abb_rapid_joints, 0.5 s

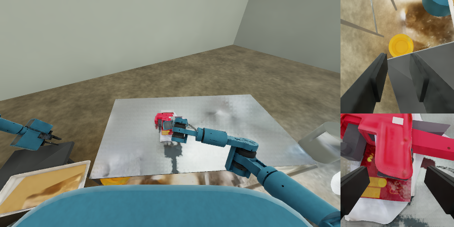R joints 150 -99 9 73 24 -81 -110, 583 -28 75, 58 10 -81, 18 -98 1, 71. L joints -92 -25 93 -100 -79 79 86, 437 666 96, 21 -27 -94, -97 6 -24, 28. Torso joints 362. Base. Head 0 45. Camera 62 -4 709, 71 -1 -70, 0 -100 1
T_ROB_R: MoveAbsJ [150.5,-99.2,8.6,72.8,24.4,-80.5,-109.6], vmax, fine, tool0;
T_ROB_R: g_MoveTo 71.1;
T_ROB_L: MoveAbsJ [-92.4,-25.0,93.3,-99.6,-78.8,78.6,86.4], vmax, fine, tool0;
T_ROB_L: g_MoveTo 27.6;
Set_torso [362.2];
Set_base [0.0,0.0,0.0];
Set_head [0.0,45.1];

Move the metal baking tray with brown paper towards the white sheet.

T_ROB_R: MoveAbsJ [146.6,-86.8,16.7,95.4,22.4,-92.3,-112.9], vmax, fine, tool0;
T_ROB_R: g_MoveTo 71.7;
T_ROB_L: g_MoveTo 27.8;
